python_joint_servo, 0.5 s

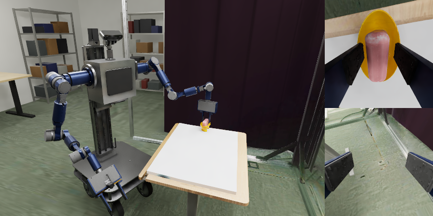R joints -103 79 102 -101 24 44 -13, 566 -384 -26, 73 1 -68, -1 -100 -3, 86. L joints -129 -89 59 -74 19 109 -69, 495 584 72, 0 0 -100, 98 19 0, 46. Torso joints 415. Base. Camera 1247 -828 756, -62 71 -34, 75 66 0
right.servo_j([-1.800, 1.387, 1.774, -1.764, 0.414, 0.763, -0.224])
right.gripper.move(0.086)
left.servo_j([-2.259, -1.552, 1.027, -1.299, 0.340, 1.903, -1.203])
left.gripper.move(0.046)
torso.move(0.415)
base.move(0.000, 0.000, 0.000)

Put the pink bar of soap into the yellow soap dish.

left.servo_j([-2.287, -1.552, 1.038, -1.334, 0.354, 1.967, -1.197])
